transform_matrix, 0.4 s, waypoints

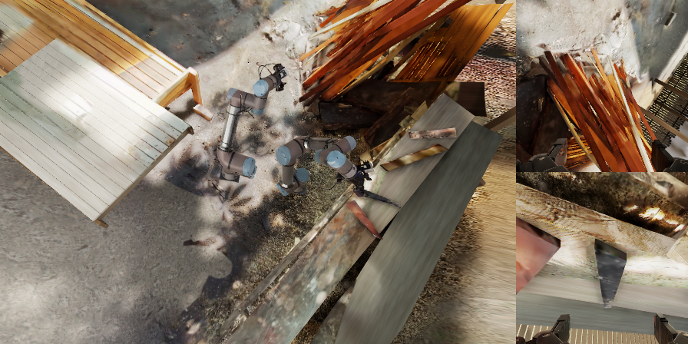R -259 -520 491, -15 -81 -57, 98 -17 -2, 88. L 364 13 497, 79 -40 -46, 59 30 75, 87. Camera -804 84 1822, 37 -1 -93, 16 -98 8
right matrix: 0.087 0.985 -0.151 -0.259 0.564 -0.174 -0.807 -0.520 -0.821 -0.015 -0.571 0.491; gripper: 0.088
left matrix: 0.168 0.589 0.791 0.364 0.865 0.297 -0.405 0.013 -0.473 0.752 -0.459 0.497; gripper: 0.087

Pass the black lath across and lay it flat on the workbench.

right matrix: 0.086 0.985 -0.152 -0.259 0.558 -0.174 -0.811 -0.520 -0.825 -0.015 -0.564 0.494
